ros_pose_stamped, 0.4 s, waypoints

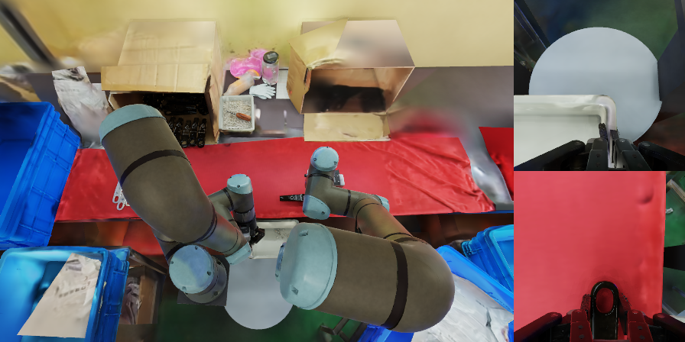R 306 -153 27, 5 -5 -100, -100 -6 -5, 33. L 128 75 -50, -41 -10 -91, -7 99 -8, 5. Camera -121 35 1002, 48 2 -88, 4 -100 0
right_pose: {position: {x: 0.3059, y: -0.1530, z: 0.0268}, orientation: {x: 0.727, y: -0.686, z: 0.036, w: 0.001}}
right_gripper: {position: 0.0325}
left_pose: {position: {x: 0.1280, y: 0.0750, z: -0.0503}, orientation: {x: 0.025, y: -0.976, z: 0.047, w: 0.212}}
left_gripper: {position: 0.0052}

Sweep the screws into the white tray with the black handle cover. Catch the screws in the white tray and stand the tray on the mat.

right_pose: {position: {x: 0.3065, y: -0.1531, z: 0.0182}, orientation: {x: 0.725, y: -0.688, z: 0.036, w: 0.001}}
right_gripper: {position: 0.0480}
left_pose: {position: {x: 0.1101, y: 0.0806, z: -0.0433}, orientation: {x: 0.025, y: -0.968, z: 0.051, w: 0.243}}
left_gripper: {position: 0.0000}
